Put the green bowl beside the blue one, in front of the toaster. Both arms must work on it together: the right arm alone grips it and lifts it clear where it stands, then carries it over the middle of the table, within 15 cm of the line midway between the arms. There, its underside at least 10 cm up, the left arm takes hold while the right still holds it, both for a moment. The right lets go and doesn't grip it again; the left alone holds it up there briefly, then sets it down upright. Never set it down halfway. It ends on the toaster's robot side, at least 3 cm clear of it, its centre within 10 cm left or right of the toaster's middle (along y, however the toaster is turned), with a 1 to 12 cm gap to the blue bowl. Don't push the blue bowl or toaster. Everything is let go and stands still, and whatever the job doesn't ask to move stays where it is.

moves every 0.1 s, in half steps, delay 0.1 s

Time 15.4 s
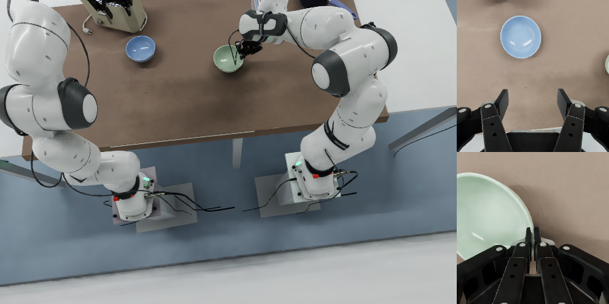C573 R509773450466594495592534517006e575653361 L397705445510600498599491508066e386650328

R500502500500500500526
R500502500500500500526
R498498498500500500514
R497492496
R497486496
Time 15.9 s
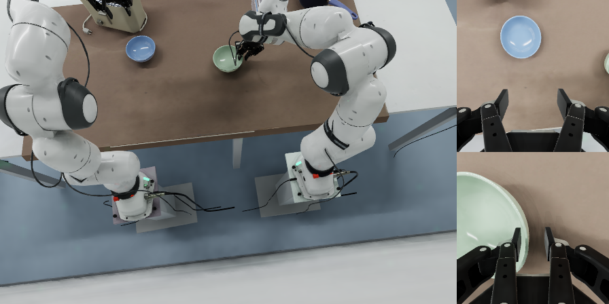C573 R509775450466594495593534516031e575653362 L397705445510600498599491508066e386650328

R497488496
R499490494
R501492494
R503492494
R503494494
R503494492
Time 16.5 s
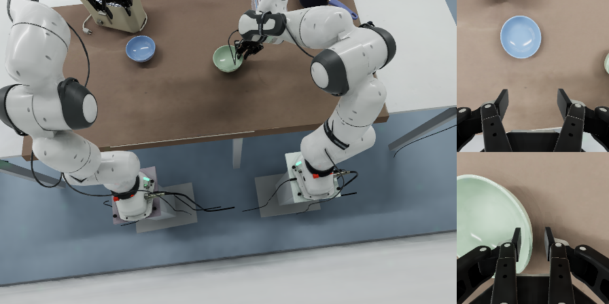C573 R508774451466594496592534517031e575653361 L397705445510600498599491508066e386650328

R501500494
R499508494
R495512497
R494516499
R496516499
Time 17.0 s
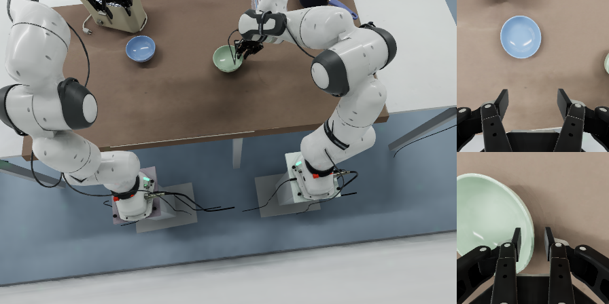C573 R508773450466594495592534517031e575653361 L397705445510600498599491508066e386650328

R496516501
R498516500498500498469
R498516500498500498469
R498516500498500498470
R498516502500498500486
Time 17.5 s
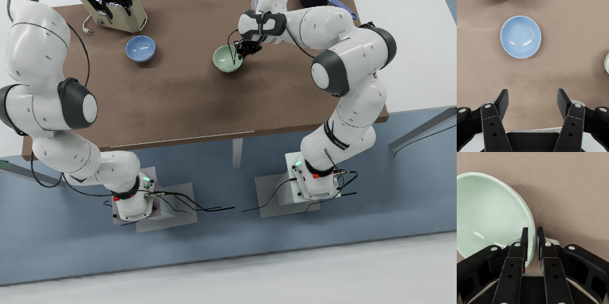C573 R508774450466594495592534516005e575653361 L397705445510600498599491508066e386650328

R498514502500498500495
R498514502500498500495
R498514502500498500495
R498514502
R498514502
R498514502
R498514502
R498514502
R498514502
R498514502
R498514502
R498514502
R498514502
R498514502
R498514502
R498504502 L512502498
R498494502 L526504496500498498500
R498474502 L552508493501498494500
R498452502 L571512490503496492500
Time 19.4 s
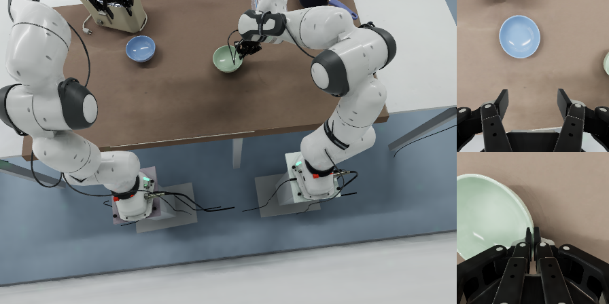C573 R508774450466594495592534516005e575653361 L399705445510600497599491508066e387650328

R496424503 L589518488504494487500
R499402504 L599518486506492483500
R496388501 L602520482507490477500
R496384499 L600518480507490475500
R487388496 L596520479507488475500
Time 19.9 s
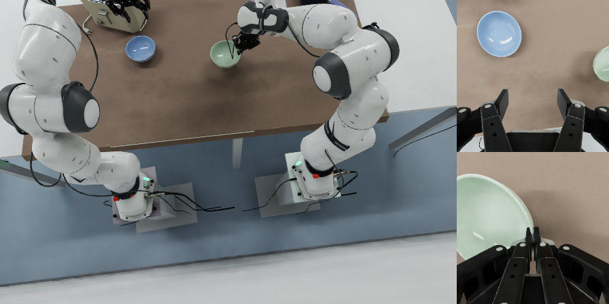C573 R505761450465594493592535517005e576652357 L416709444515599499598485509066e389650326

R477396495 L596522479507488475500
R459410494 L596526479507488475500
R446420491 L594528481507488475500
R434434489 L590534481507488477500
R432446489 L582536483507490479500
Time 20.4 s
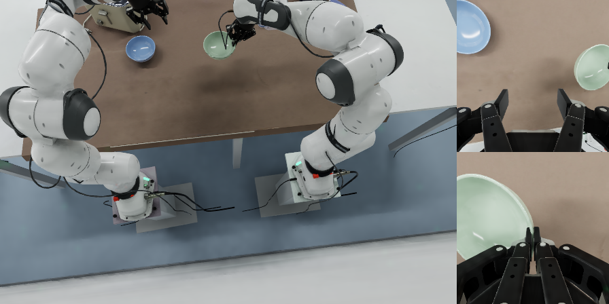C573 R498748449465594494592535517005e576650353 L431714442524597502596476513066e390649323

R449460495 L561526486506490483500
R456470500 L549526487504492485500
R460480505 L537522491502492488500
R463484507 L535522493502492488500
R465486507 L532520496502492488500
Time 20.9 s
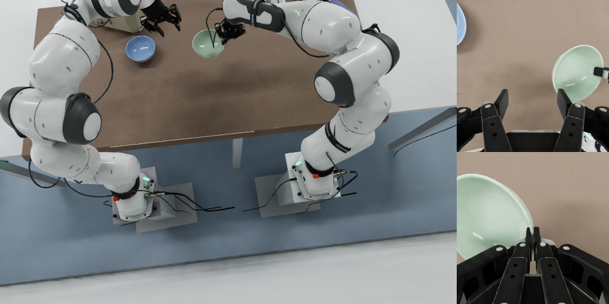C573 R488743446465594494592535517005e574651353 L441721440528596504595472514066e391649322

R471486506 L530514496502492488500
R475484508 L524512497502494488500
R479484509 L522510499503494490500
R481484509 L520510501503494490500
R481484507 L520512501501494490500
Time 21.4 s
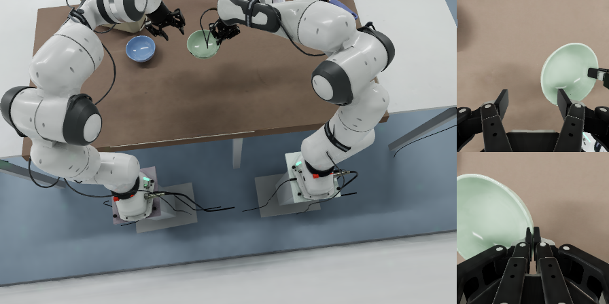C573 R483742445465594494592535517005e573652355 L444725440529596505595471514066e391649322

R481484507 L518512502501494490500
R485486506 L517508504501494490500
R489486508 L517504504501494490500
R495488509 L517500506501494490500
R497488510 L517498506501494490500
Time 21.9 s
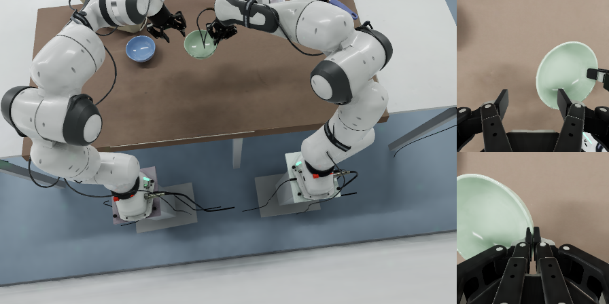C573 R480742445465594494592535517005e572652356 L444727439529596505595471514066e391649322

R497488510 L515498506501494490500
R497486510 L515498506501494490500
R499488506 L511498505501494492500
R499492504 L506500503501496494500
hold
